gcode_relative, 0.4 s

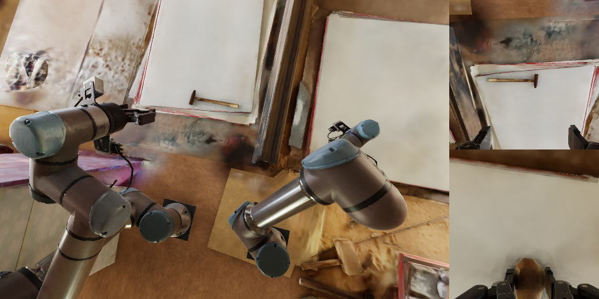R 540 -486 11, 1 -1 -100, -17 99 -1, 38. L 374 283 564, 52 -1 -86, 0 100 -1, 88. Camera 213 -87 1136, 16 15 -98, 23 -97 -11

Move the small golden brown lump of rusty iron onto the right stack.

T1 G91 G1 X-1.7 Y1.0 Z2.4 A0.2 B0.2 C0.0 S60.4
